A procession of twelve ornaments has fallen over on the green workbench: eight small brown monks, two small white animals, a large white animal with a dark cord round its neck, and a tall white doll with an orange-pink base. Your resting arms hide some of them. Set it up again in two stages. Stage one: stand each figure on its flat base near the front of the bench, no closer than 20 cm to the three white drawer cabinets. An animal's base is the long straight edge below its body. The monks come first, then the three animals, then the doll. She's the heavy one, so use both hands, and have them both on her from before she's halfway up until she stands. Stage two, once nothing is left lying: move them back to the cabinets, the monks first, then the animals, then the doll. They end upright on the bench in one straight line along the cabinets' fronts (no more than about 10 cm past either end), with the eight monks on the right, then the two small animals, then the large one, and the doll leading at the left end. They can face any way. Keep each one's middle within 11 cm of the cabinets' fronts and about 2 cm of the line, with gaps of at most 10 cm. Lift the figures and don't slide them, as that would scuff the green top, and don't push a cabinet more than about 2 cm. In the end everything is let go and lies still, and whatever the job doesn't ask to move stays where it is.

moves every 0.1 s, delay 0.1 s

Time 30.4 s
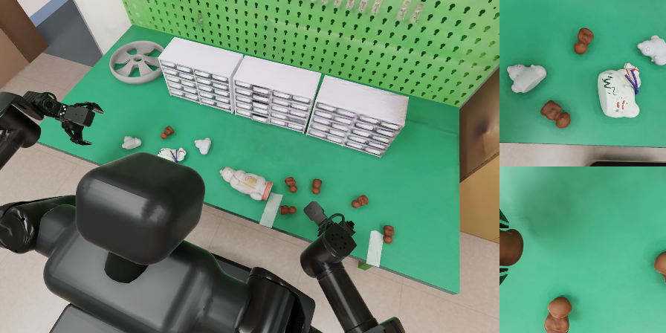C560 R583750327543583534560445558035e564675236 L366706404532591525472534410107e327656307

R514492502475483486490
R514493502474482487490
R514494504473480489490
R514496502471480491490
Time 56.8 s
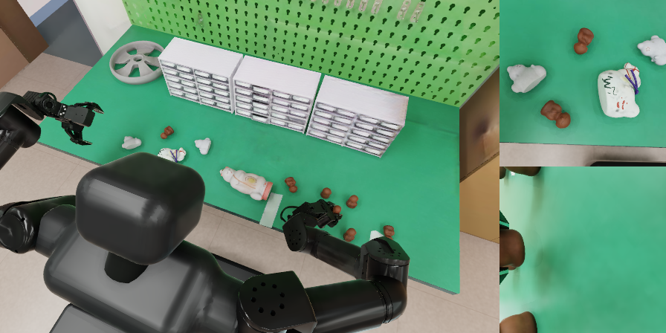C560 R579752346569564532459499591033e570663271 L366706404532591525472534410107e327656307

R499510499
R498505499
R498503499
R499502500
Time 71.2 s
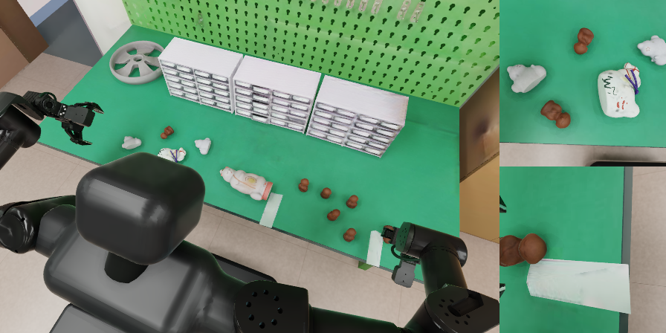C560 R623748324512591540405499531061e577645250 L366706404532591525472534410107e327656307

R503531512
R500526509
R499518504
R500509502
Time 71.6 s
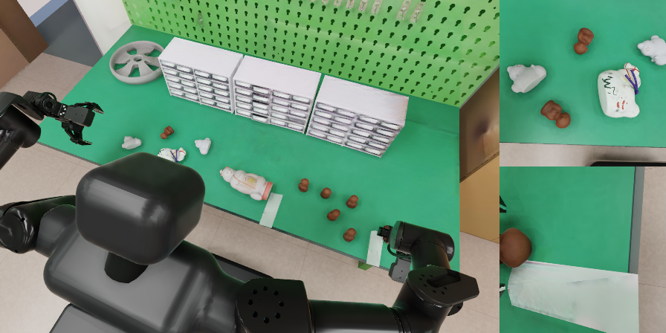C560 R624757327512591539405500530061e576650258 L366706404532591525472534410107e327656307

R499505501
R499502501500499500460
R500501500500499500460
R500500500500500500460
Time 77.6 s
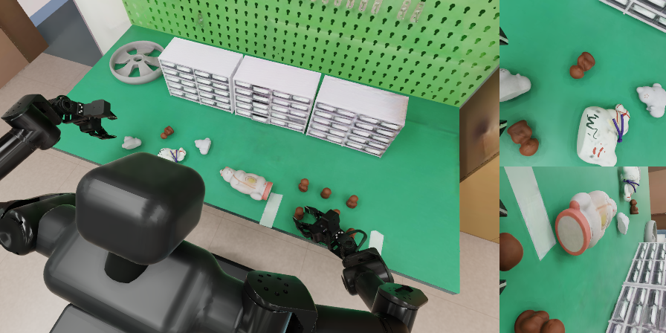C560 R545750343444541572579502561055e571664248 L378716414536586535517531406063e329657315

R520462488490521497500 L531530524496477488500
R519459494488530496500 L527528522496479489500
R513458495489533497500 L526530523496478488500
R513461495489535497500 L528531526497478486500
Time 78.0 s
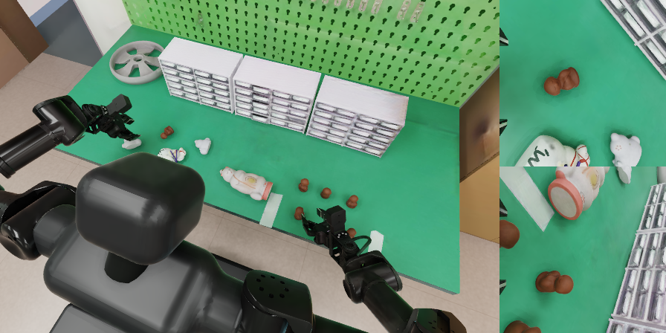C560 R553737340478556580597505523055e575648235 L389730423537583543553519417063e336662326

R511468494492536497500 L533534526496478484500
R510471496495536496500 L535537526496478483500
R505483496496527498500 L528528520498486488500
R501488500499518499500 L519521513498493493500
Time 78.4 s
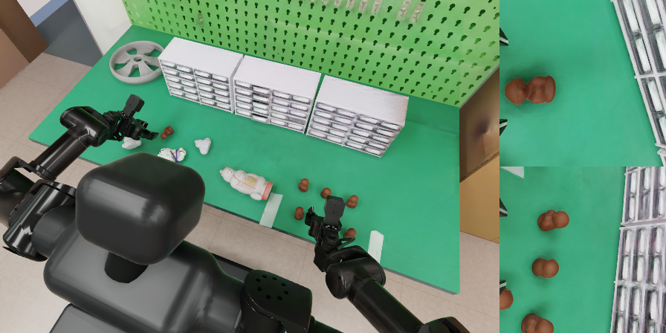C560 R558727337521565573596501472055e575642230 L400744432540577549576502435063e347679330

R500495501500509499500 L508509509500497497500
R497499501 L504502503
hold
hold
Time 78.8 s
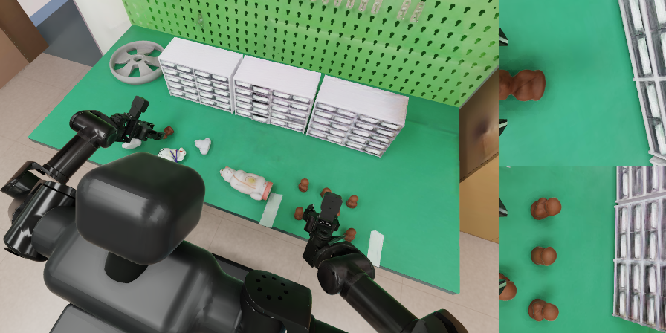C560 R558725337527565572594500465055e575643232 L402746434541576550578500437063e353683332

hold
L505507505499500500500
L509515509499501500500
L515522513
L516525515
L514519511
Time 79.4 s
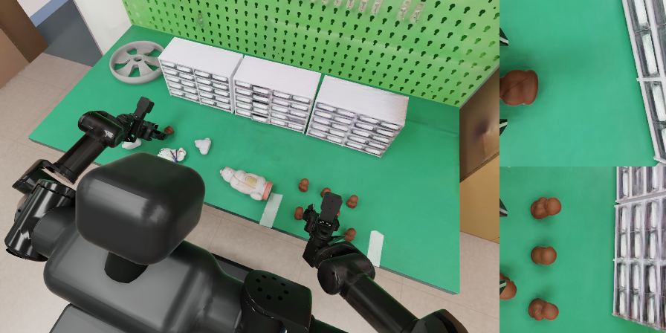C560 R559725337527564571594500465055e575643232 L406754439540577550577501436063e358685335

L510512508
L505506505
L504503502
L502501500500501500460
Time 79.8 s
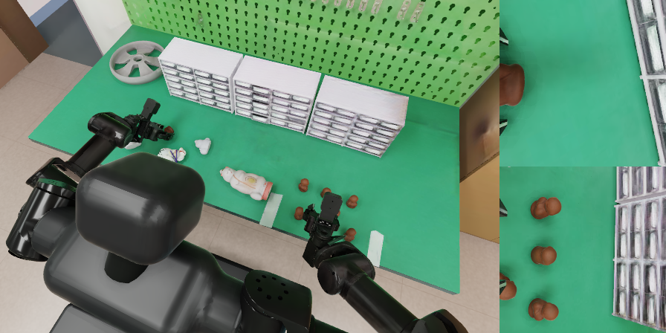C560 R559725337527564572594500465055e575643232 L408758442541577550577500437063e363687338

L502501500500501500460
L501501500499500500460
L500500500499500500465
L501500499500500500465
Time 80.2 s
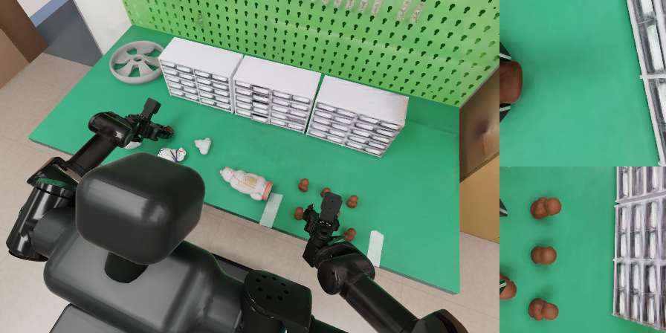C560 R559725337527564572594500465055e575643232 L408758442541577549577500436036e363687338

L501501499500500500465
L500494500
L500486500
L499481501
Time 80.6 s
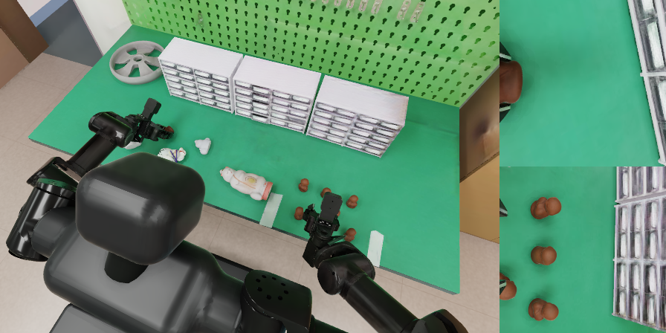C560 R559725337527564572594500465055e575643232 L409756441541577548577499436036e363686338

L498480502
L498488501
L498495502
L498499501
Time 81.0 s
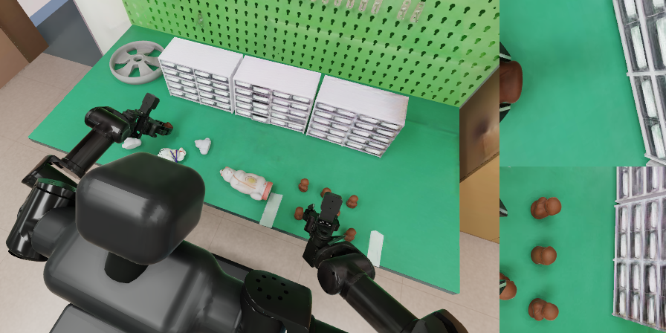C560 R559725337527564571594500465055e575643232 L409751441541577549577499436036e361685338

L498500500
L498500500
L498499501
L498499501
hold
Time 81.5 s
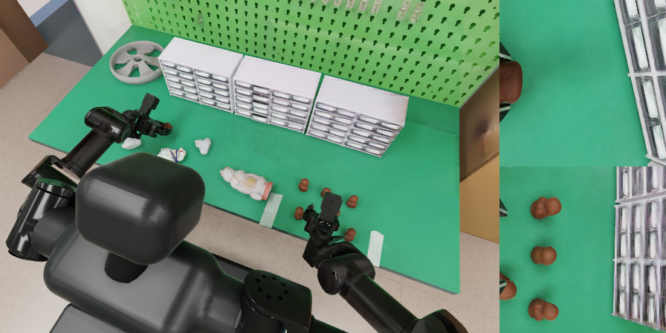C560 R559725337527564571594500465055e575643232 L409751441541577549577500436036e361685338

hold
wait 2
L503491495504505504490
L506482489507510508490
L510474479512517515490
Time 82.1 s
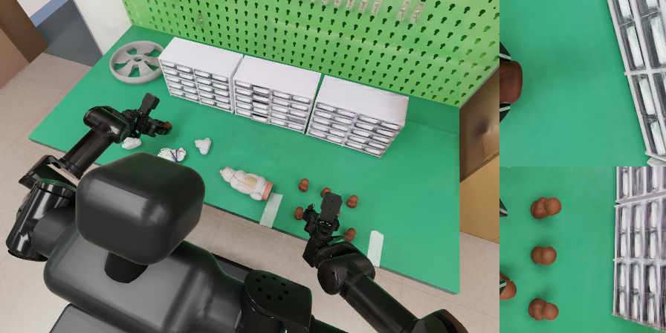C560 R559725337527564571594500465055e575643232 L409747440540576551572507431036e357682337

L512470472516522520490
L516472467516525522490
L516477467515525523490
L515482467514525524490
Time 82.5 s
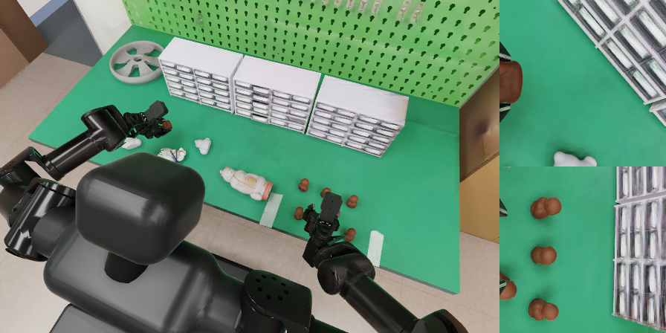C560 R559725337527564571594500465055e575643232 L414734430534575557539544419036e346673334

L515485467514524524490
L516489467513524524490
L516492467513524525490
L515497468512523525490
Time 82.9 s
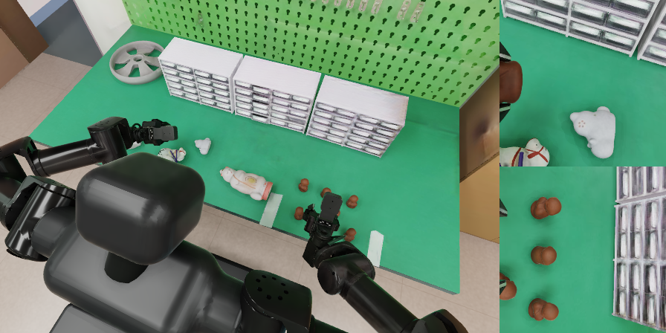C560 R559725337527564571594500465055e575643232 L419728418527573563490568427036e342665335

L516501469510522524490
L515505470509520523490
L513508471509520523490
L514514470508520525490
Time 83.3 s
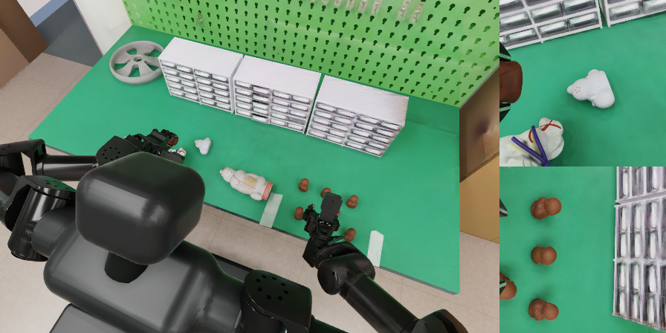C560 R559725337527564571594500465055e575643232 L425727407521570568446566449036e343664337

L515517469508521526490
L515522469508521527490
L513524470508520528490
L514529470507520528490
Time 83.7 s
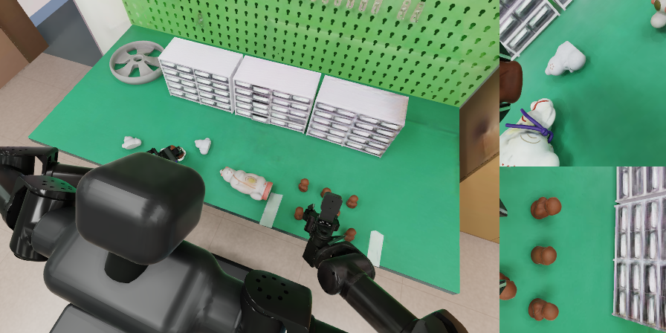C560 R559725337527564571594500465055e575643232 L430734395514567572411541479036e346669338

L515532471507520529490
L513537473506518526490
L513539476504516523490
L507534485502509514490
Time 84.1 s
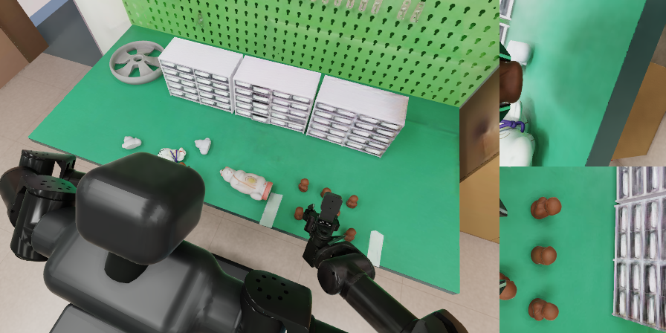C560 R559725337527564571594500465055e575643232 L435748384508565576400504507036e352676339

L505525494501503505490
L501516498
L501510497
L501504498
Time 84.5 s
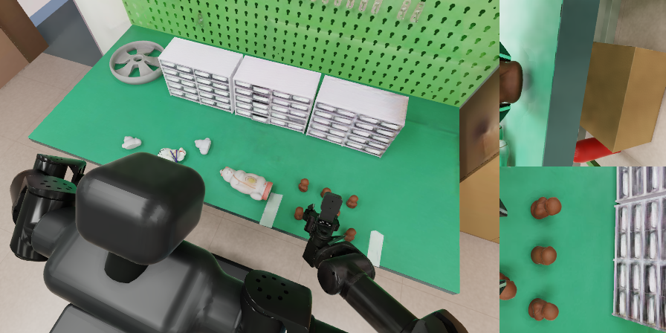C560 R559725337527564571594500465055e575643232 L436755383507564576400500509036e356680339

L501502498
L501501499
L501501499
L501501498
L501501499
hold
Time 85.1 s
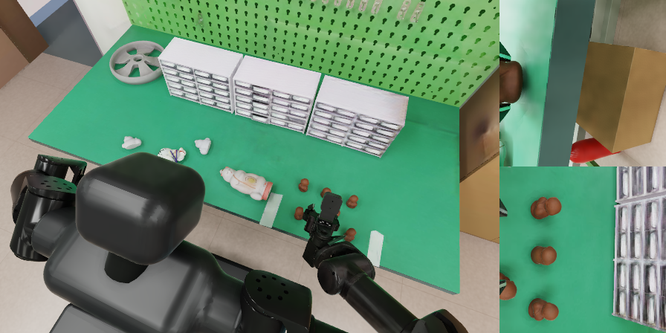C560 R559725337527564571594500465055e575643232 L436755383507564576400500509036e356680339

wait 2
L500500500500500500521
L500500500500500500521
L500500500500500500518
L500500500500500500506
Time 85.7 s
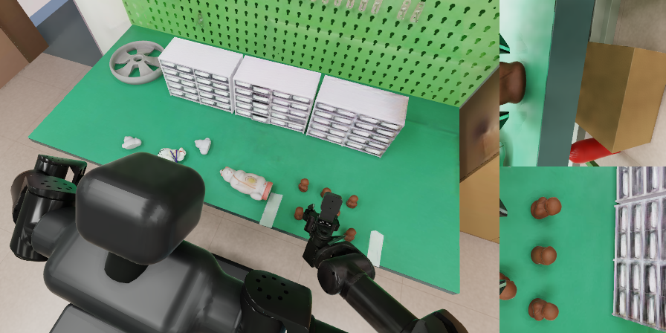C560 R559725337527564571594500465055e575643232 L436755383507564576400500509055e357680339

hold
hold
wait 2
L499493494
L499485488
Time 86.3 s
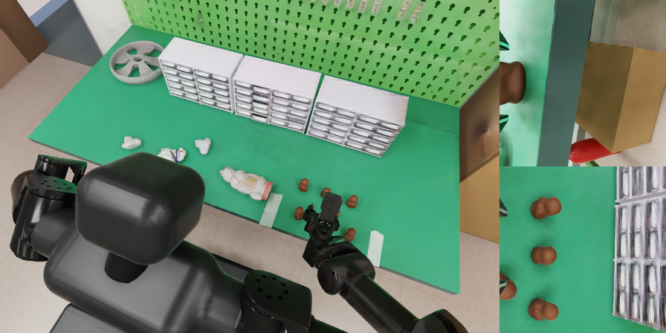C560 R559725337527564571594500465055e575643232 L436754382507564576400500509056e355679339

L490472487498498499500
L481461489496495499500
L466456505494490498506
L456456517492486496506
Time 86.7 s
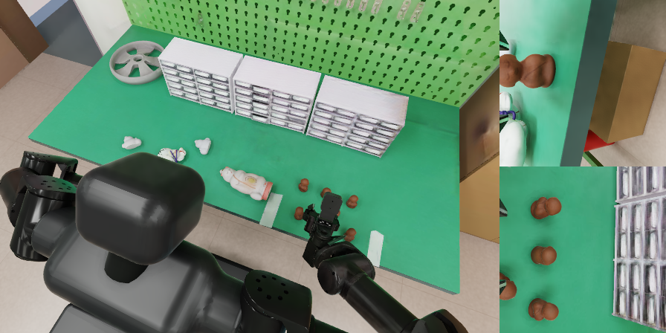C560 R559725337527564571594500465055e575643232 L429742378502570571400502502057e348671338

L445463526492481497505
L441472527492480497500
L439489528492479498500
L437502528493478499500
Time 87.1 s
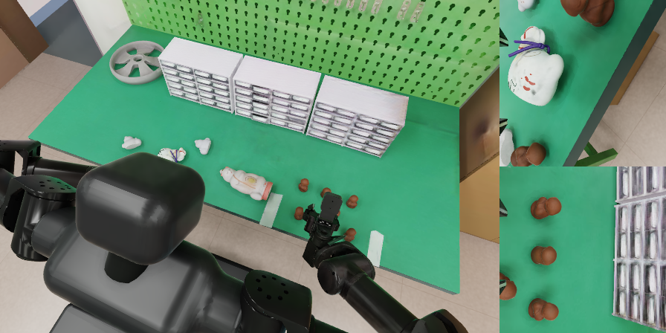C560 R559725337527564571594500465055e575643232 L405733387487580558404504472062e338656335

L441518526494480500500
L445529524494481501500
L462529517496487501500
L479522513499494501500
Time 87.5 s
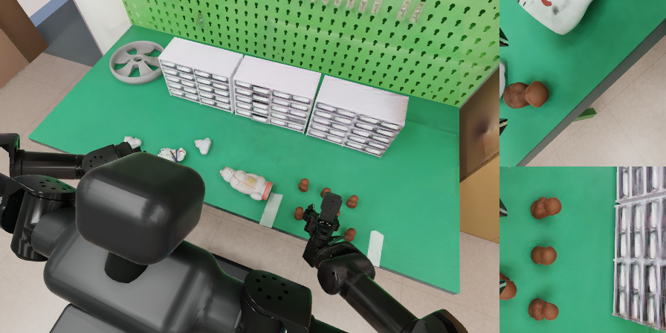C560 R559725337527564571594500465055e575643232 L384743396473585546414501449062e336651334

L492512505
L497504501
hold
hold
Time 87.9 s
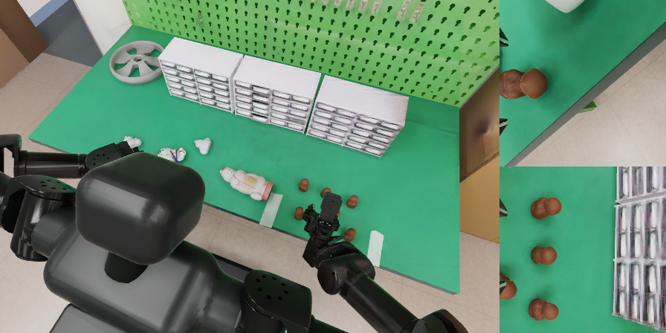C560 R559725337527564571594500465055e575643232 L382746397472585545415500447062e337654334

hold
L497508505
L494516509500499500500
L491523512
L491528514
L492522511
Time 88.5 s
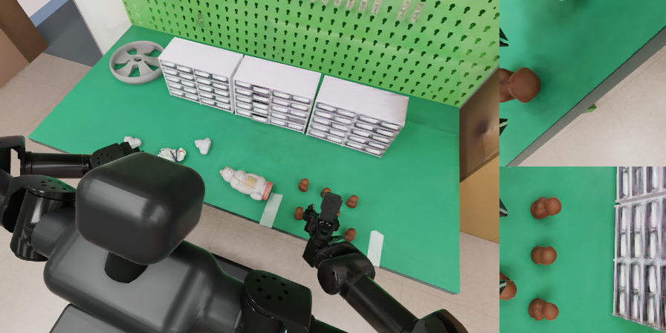C560 R559725337527564571594500465055e575643232 L380754402473585545415501447062e338657335

L494514506
L497507503
L498504501
L499502500499500500460
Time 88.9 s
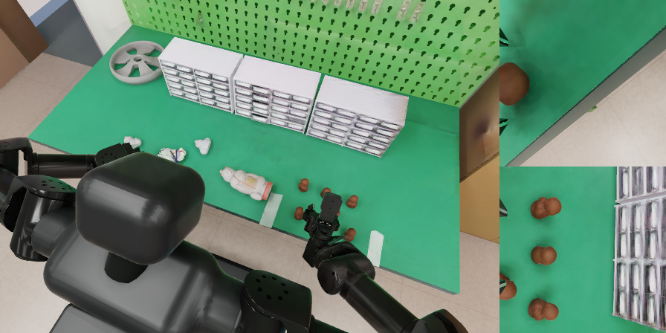C560 R559725337527564571594500465055e575643232 L378758404472585545416501446062e340659336

L500501499499500500460
L500500500500500500460
L500500500500500500467
L501500500500500500467
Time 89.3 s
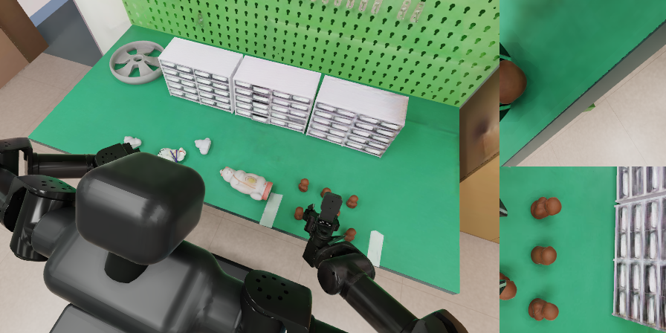C560 R559725337527564571594500465055e575643232 L378758404472585544416500446035e340660336

L501500501500500500467
L500493500
L500486500
L499481501
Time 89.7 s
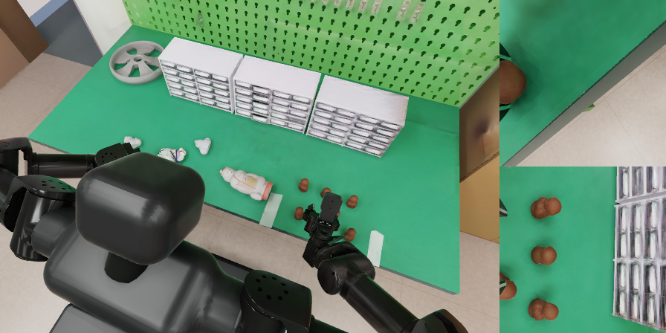C560 R559725337527564571594500465055e575643232 L378756404472585544416500446034e340659336

L499480502
L499488502
L499495502
hold
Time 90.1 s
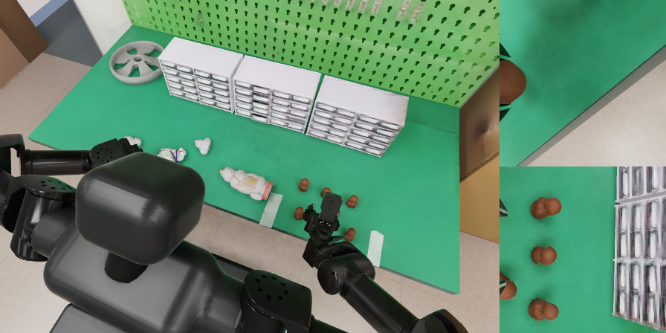C560 R559725337527564571594500465055e575643232 L378752404472585544416500446034e338655335

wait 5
L501497499501497494490
L502496498501494487490
L501493498501490478490
L501492497501487471490
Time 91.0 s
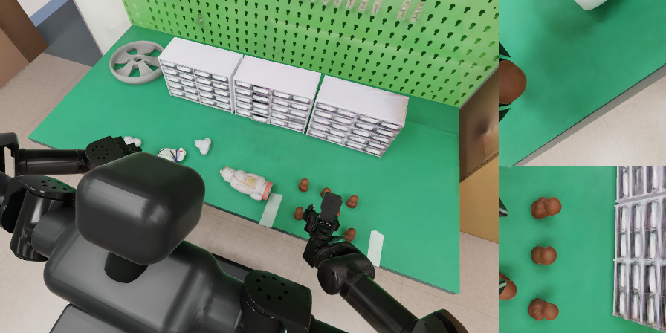C560 R559725337527564571594500465055e575643232 L380750403487589543422517439034e335650333

L498491497499486469490
L498493496497486470490
L497494498494485471490
L498496498492486471490
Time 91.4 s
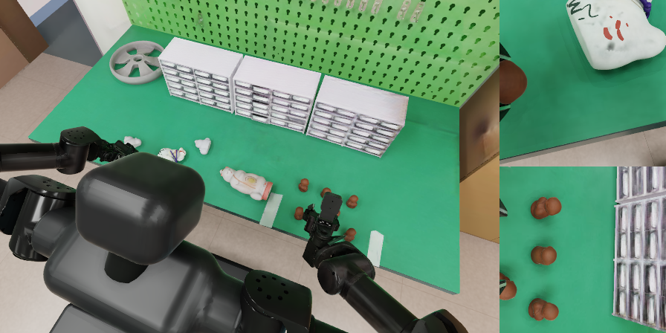C560 R559725337527564571594500465055e575643232 L383747401522590538453544423034e331641329

L496497500490486471490
L495501497487486472490
L495504497485487473490
L498506496483489472490
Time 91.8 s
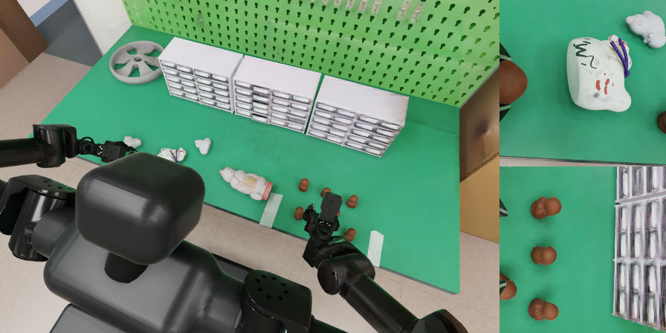C560 R559725337527564571594500465055e575643232 L384745400554579530490541409034e332642329

L497509495480490474490
L497511495478491475490
L499515495480493478490
L499521495482494482490
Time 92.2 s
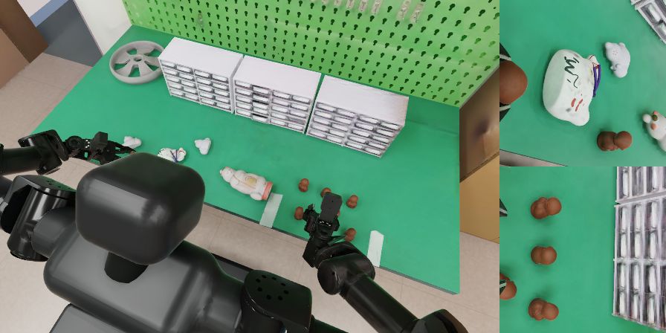C560 R559725337527564571594500465055e575643232 L384746399578560517513511401034e336655332

L500523495489497490490
L500524497496499496490
L500515500
L500510499
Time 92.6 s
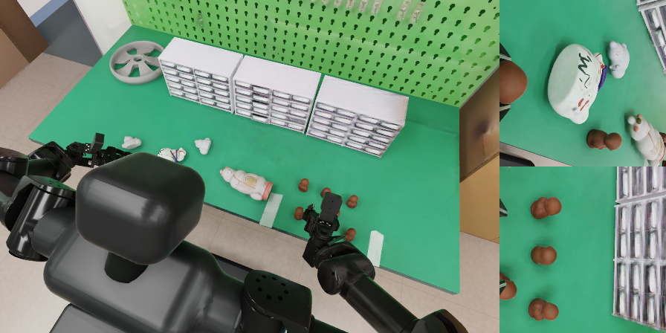C560 R559725337527564571594500465055e575643232 L384754398584553513516500401034e341667333

L500504500
L500503499
L501502499
L501502499
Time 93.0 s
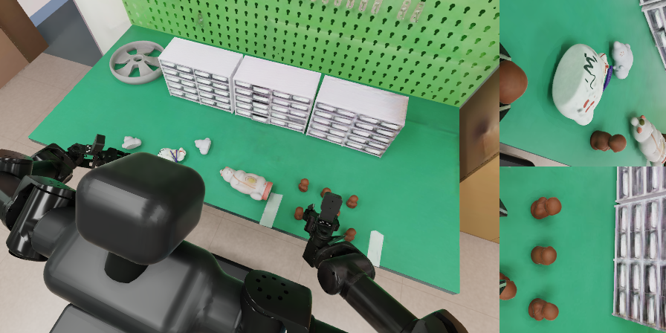C560 R559725337527564571594500465055e575643232 L384755398584553514516500401034e342669333

hold
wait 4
L500500500500500501523
L500500500500500501523
L499499500500500500519
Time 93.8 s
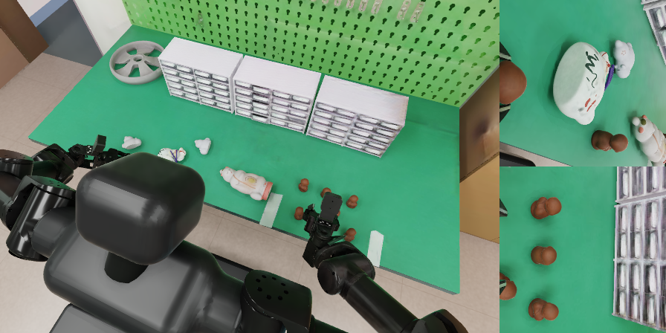C560 R559725337527564571594500465055e575643232 L384755398583553513516500401050e342669333

L499500501500500500506
hold
hold
hold
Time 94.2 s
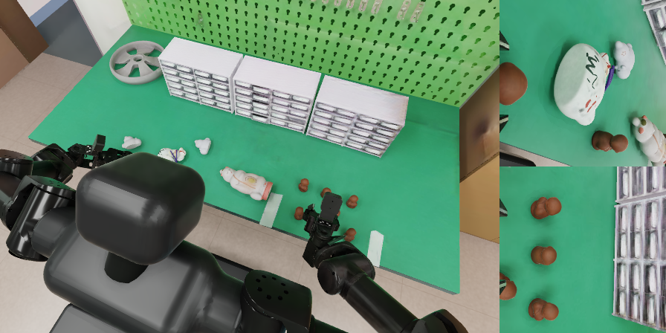C560 R559725337527564571594500465055e575643232 L384755398583554513516500401056e342668333

L494493499
L488486498
L487479499500500505500
L492476500499500509500
L510478504498500515533
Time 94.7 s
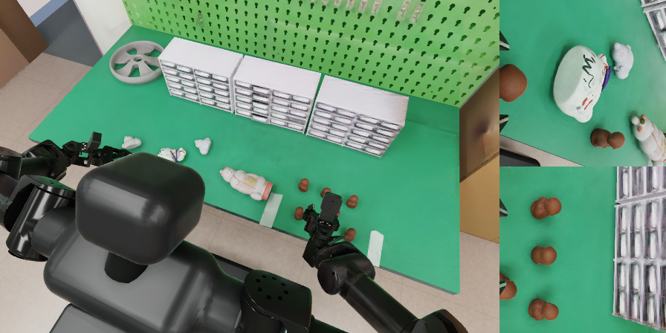C560 R559725337527564571594500465055e575643232 L381749397580559513516500401056e338659332

L526484508498501520533
L538481511498502519522
L538482512499501519506
L538484512499502519500
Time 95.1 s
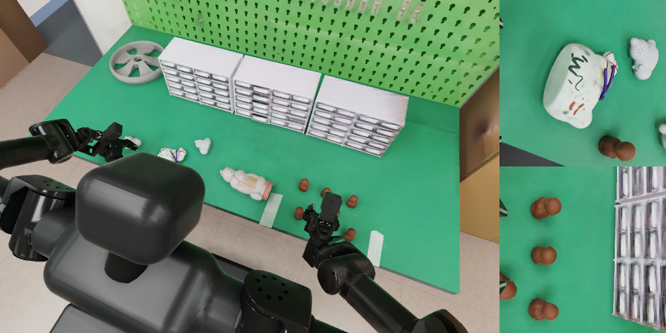C560 R559725337527564571594500465055e575643232 L391746400556582509517500401088e335648333

L538485511499502519500
L542488512498501519500
L544489511498502520500
L551491513497502524500
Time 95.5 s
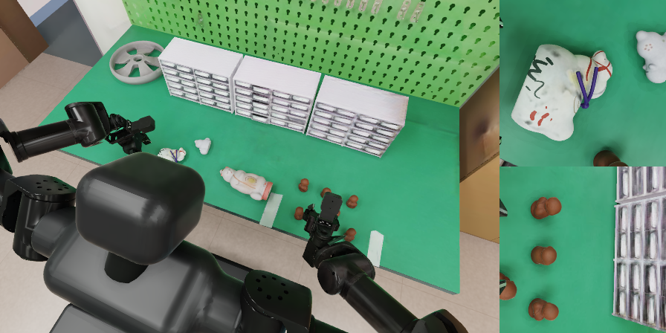C560 R559725337527564571594500465055e575643232 L403743404526596505516501401088e346654343

L557493514496502527500
L563498513495503529500
L557501515496502532500
L537505513498502523500
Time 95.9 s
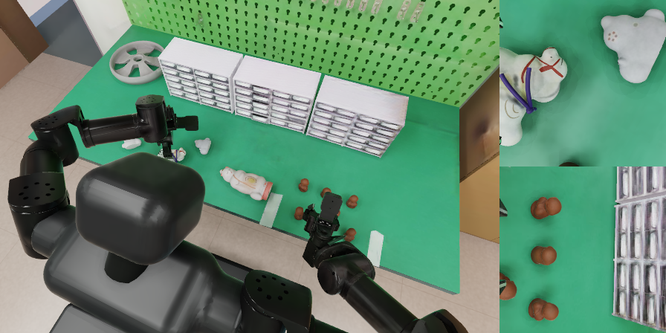C560 R559725337527564571594500465055e575643232 L424744408483598496514498401088e375662361

L518506511500501513500
L500506505500499506500
L500502501
hold
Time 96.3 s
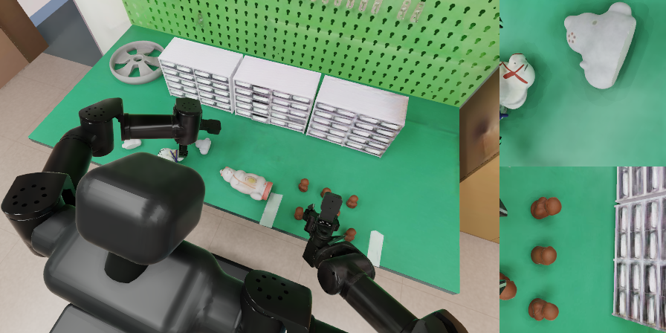C560 R559725337527564571594500465055e575643232 L429745410472596496513500401088e394661366

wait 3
L497509500
L494518501500500499500
L492527498
L491530497
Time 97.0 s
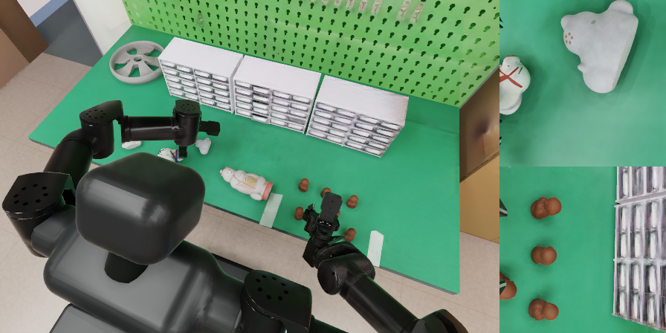C560 R559725337527564571594500465055e575643232 L427751411473596497512501401088e394664365

L493524497
L497516497
L500508498
L500505498
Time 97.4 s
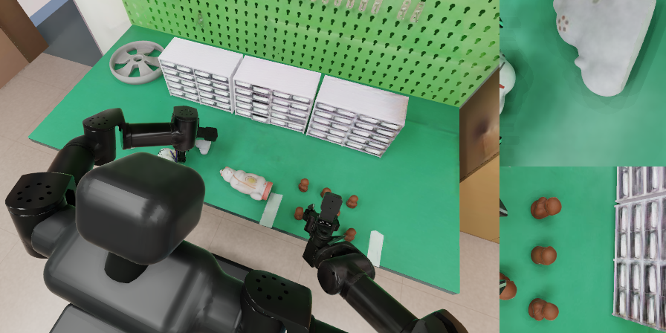C560 R559725337527564571594500465055e575643232 L424758411473596497513500401088e394668363

L501502499500501500460
L502501499500501500460
L502501499500500500460
L502501499500500500460
